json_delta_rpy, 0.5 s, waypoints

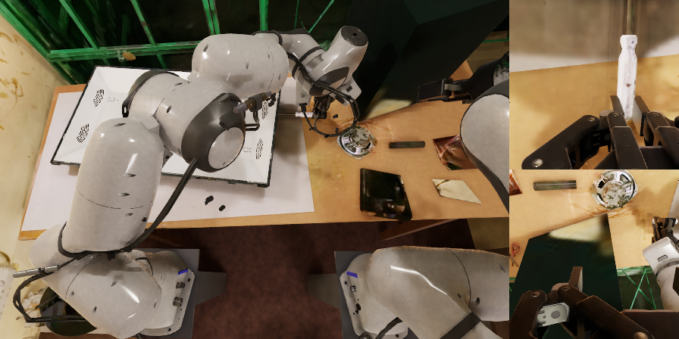R 344 -355 374, 45 3 -89, 1 100 4, 89. L 542 -174 31, 4 9 -99, 100 -5 4, 18. Camera 3 1 833, 37 4 -93, 2 -100 -4

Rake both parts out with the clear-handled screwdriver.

{"left": {"position": {"x": -4.5, "y": -1.2, "z": -0.3}, "rotation": {"roll": -0.2, "pitch": 2.2, "yaw": 1.0}, "grip": 0.00}}
